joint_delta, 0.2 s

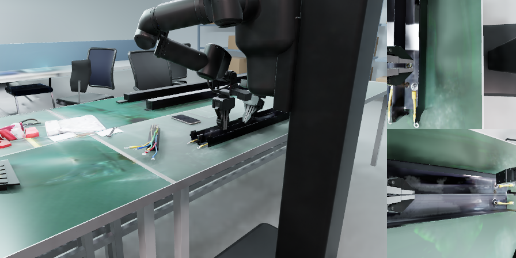R joints 22 -61 26 -132 6 32 44, 192 -170 35, 1 50 -87, 100 -2 0, 2. L joints -84 22 -134 -135 -28 32 -63, 161 36 68, 0 0 -100, 2 100 0, 8. Camera -633 963 457, 69 -66 -32, -69 -72 0

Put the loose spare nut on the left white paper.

R500500500500500500500498 L502506515518513498512496
